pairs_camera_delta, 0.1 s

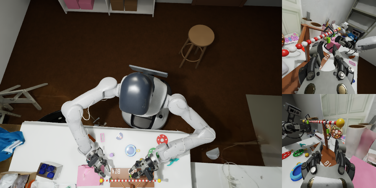R -224 520 1022, 70 59 -41, -69 70 -17, 41. L -58 501 987, -86 48 -19, -48 -87 -3, 26. Camera 1340, 0 -32 -95

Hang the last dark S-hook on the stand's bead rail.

R: position x=+0 y=+0 z=+0 rotation rx=+0.0 ry=+0.1 rz=+0.0 grip=+1 | L: position x=+0 y=+0 z=+0 rotation rx=+0.0 ry=+0.0 rz=-0.1 grip=-26
